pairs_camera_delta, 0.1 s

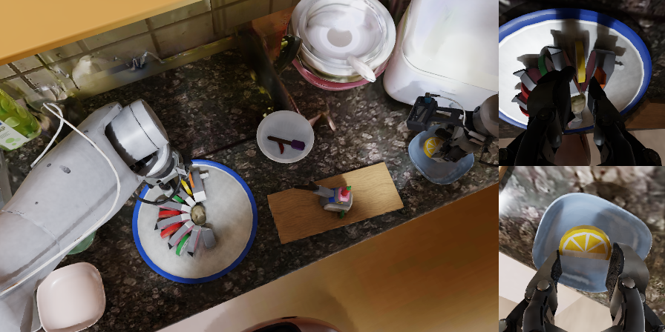R 416 -38 818, -13 26 96, 48 -82 29, 49. L -146 27 783, 13 28 95, 85 -53 5, 12. Camera 812, 0 -33 -94

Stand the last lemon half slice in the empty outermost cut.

R: position x=-25 y=-2 z=-20 rotation rx=+0.4 ry=-3.5 rz=-1.4 grip=-42 | L: position x=+6 y=-7 z=-18 rotation rx=+0.5 ry=+1.8 rz=+0.8 grip=+1
